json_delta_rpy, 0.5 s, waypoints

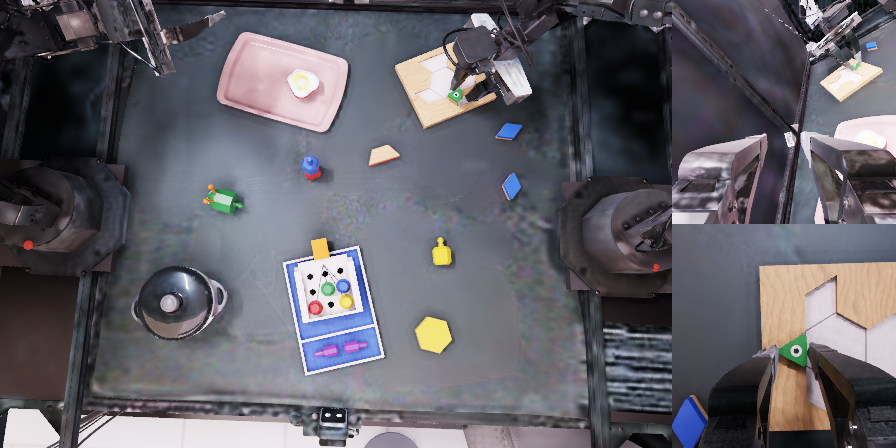R 244 -202 32, -22 45 -87, 90 43 0, 21. L 282 189 201, 39 -90 -22, -78 -19 -60, 29. Camera -104 4 708, 15 1 -99, 4 -100 0

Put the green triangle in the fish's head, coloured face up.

{"right": {"position": {"x": 0.2, "y": 0.1, "z": -5.7}, "rotation": {"roll": 0.0, "pitch": -0.2, "yaw": -0.2}, "grip": 0.16}, "left": {"position": {"x": -0.5, "y": 0.1, "z": -0.1}, "rotation": {"roll": 0.0, "pitch": 0.0, "yaw": -0.1}, "grip": 0.43}}
